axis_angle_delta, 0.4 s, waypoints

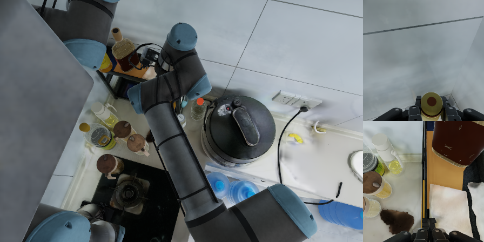R 626 136 314, 1 34 -94, 100 -2 1, 5. L 627 361 560, 21 67 -71, 95 -30 0, 30. Camera 268 -62 1020, 30 8 -95, 26 -97 0

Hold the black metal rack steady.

right rotation: -0.55 0.83 -0.04 0.3; gripper: 0.0
left position: 3.7 -0.2 0.0; rotation: -1.00 0.04 0.01 0.4; gripper: 0.0
